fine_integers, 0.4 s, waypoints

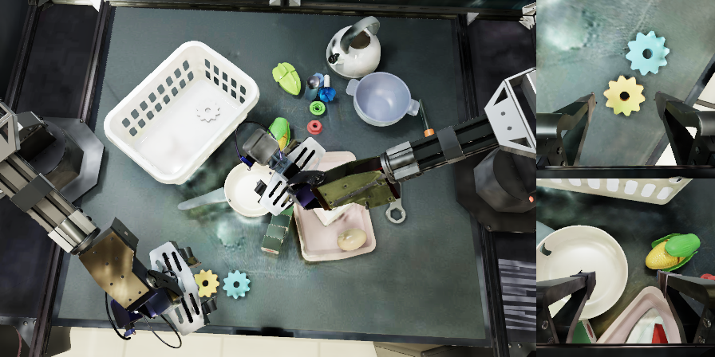R -6 8 61, 45 39 -81, 80 -57 17, 64. L -231 127 46, 11 -23 -97, -88 -48 1, 62. Camera -285 5 848, 31 1 -95, 5 -100 0
-571,765,6051,-25144,-13839,-9188,6359,-23070,12748,4598,25679,-15172,3265,6245

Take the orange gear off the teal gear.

-577,787,6079,-25137,-13833,-9191,6358,-23011,13262,3827,25212,-15692,3586,6418
